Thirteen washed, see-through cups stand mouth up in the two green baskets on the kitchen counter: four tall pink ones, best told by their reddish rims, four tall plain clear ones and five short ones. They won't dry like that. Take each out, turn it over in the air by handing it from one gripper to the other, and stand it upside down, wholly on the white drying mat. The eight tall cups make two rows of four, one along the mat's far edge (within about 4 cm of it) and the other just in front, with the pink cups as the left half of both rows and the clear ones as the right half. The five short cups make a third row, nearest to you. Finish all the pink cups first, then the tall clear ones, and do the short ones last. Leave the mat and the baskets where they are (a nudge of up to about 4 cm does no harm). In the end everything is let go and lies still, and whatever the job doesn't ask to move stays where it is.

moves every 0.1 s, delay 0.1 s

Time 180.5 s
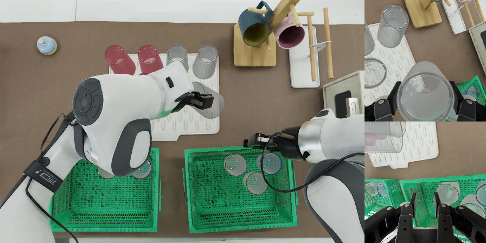C584 R555669254456590498589543483031e605584140 L521663289553582521582457463069e424597174

R529539481501503478500 L522521526507502519490
R526534484501503481500 L518516525506501516490
R526535483501503480500 L518519524507502518490
R528536482501502479500 L516524525508503520490
R523528486501501483500 L510515523507501516490
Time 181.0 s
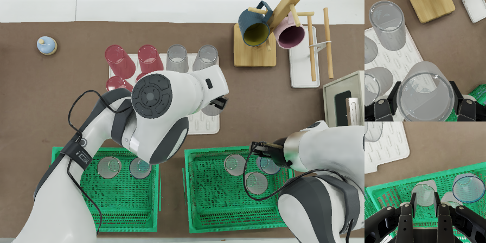C584 R563680248479598497595520478031e603584138 L528675292535591522586478454069e435606182

R521527486501501484500 L509516522508500514490
R522526487502501485500 L505516521508500513490
R519522490502501488500 L501509519507499510490
R517521491502500489500 L499508519506498507490
R516519492502500490500 L497507520505497505490
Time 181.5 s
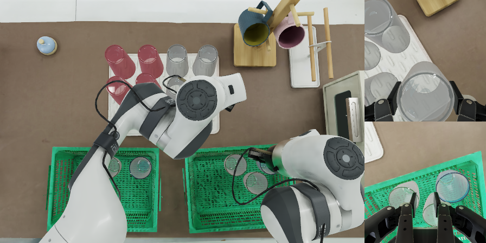C584 R568689244496600496597503475031e602584137 L532687295521595524585495448069e443615186

R515517494502499491500 L494504519505496504490
R512515495502499493500 L493502520504496503490
R510513496502499494500 L493499520504496502490
R509512498502498495500 L493497521504496501490
R509511498502498495500 L493495520504497501490
